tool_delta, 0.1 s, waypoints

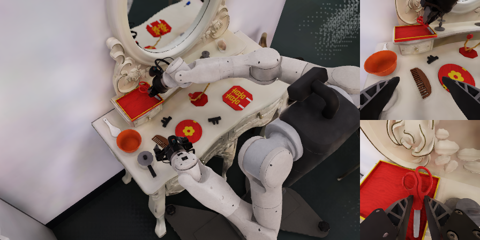R -133 1095 827, -56 78 26, 51 8 86, 21. L -54 1106 570, -30 59 75, 92 -2 39, 82. Camera 1357, 0 85 52, 100 0 0

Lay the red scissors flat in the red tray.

R498500502500500500513
